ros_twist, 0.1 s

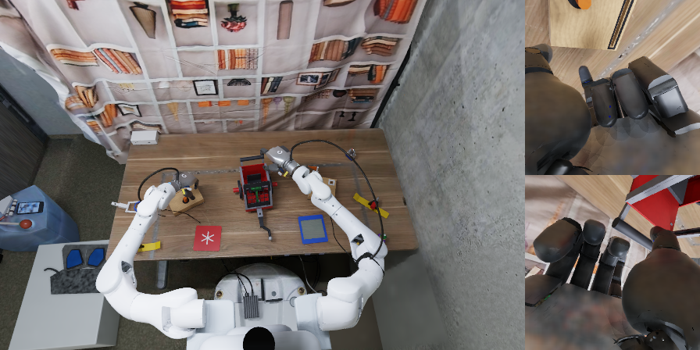R 687 -36 223, 33 36 -87, -91 -12 -39, 40, tips -52 -134 240, -49 -185 240, -11 -127 173, 11 -126 167, 23 -134 140. L 590 305 119, -1 14 -99, 100 -9 -2, 39, tips -75 140 221, -74 190 222, -32 148 128, -13 151 125, 2 166 111. Camera -94 9 1419, 51 -2 -86, -4 -100 0

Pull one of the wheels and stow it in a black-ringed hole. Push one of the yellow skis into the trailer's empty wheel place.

right_twist: {linear: {x: -0.053, y: -0.121, z: -0.214}, angular: {x: 0.12, y: -0.25, z: 0.00}}
right_gripper: {position: 0.043}
right_thumb: {thumb_x: 0.000, thumb_y: 0.000, thumb_z: 0.000}
right_index: {index_x: 0.000, index_y: 0.000, index_z: 0.000}
right_middle: {middle_x: 0.000, middle_y: 0.000, middle_z: 0.000}
right_ring: {ring_x: 0.000, ring_y: 0.000, ring_z: 0.000}
right_little: {little_x: 0.000, little_y: 0.000, little_z: 0.000}
left_twist: {linear: {x: 0.095, y: -0.205, z: 0.138}, angular: {x: -0.28, y: -0.05, z: -0.10}}
left_gripper: {position: 0.042}
left_thumb: {thumb_x: 0.000, thumb_y: 0.000, thumb_z: 0.000}
left_index: {index_x: 0.000, index_y: 0.000, index_z: 0.000}
left_middle: {middle_x: 0.000, middle_y: 0.000, middle_z: 0.000}
left_ring: {ring_x: 0.000, ring_y: 0.000, ring_z: 0.000}
left_little: {little_x: 0.000, little_y: 0.000, little_z: 0.000}
